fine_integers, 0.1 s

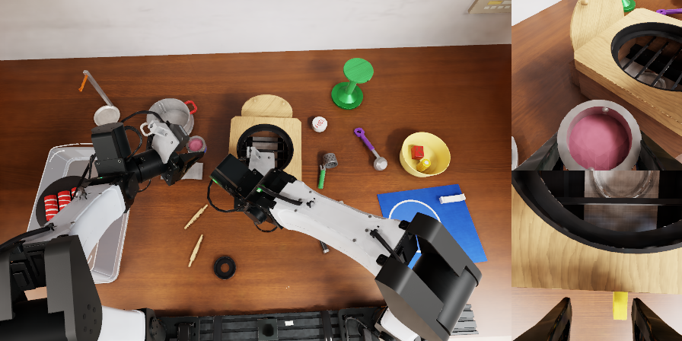R 293 13 71, 37 2 -93, -6 -100 -5, 40. L 390 156 125, 52 -73 -44, -81 -58 1, 44. Camera 67 26 796, 36 -1 -93, -4 -100 0
29272,1283,7114,-30480,1071,-5914,4030,38993,15617,12515,20647,-10512,12830,4391

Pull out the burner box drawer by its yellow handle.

29089,101,4240,-31161,1086,-5274,3968,38994,15634,12486,20658,-10511,12826,0
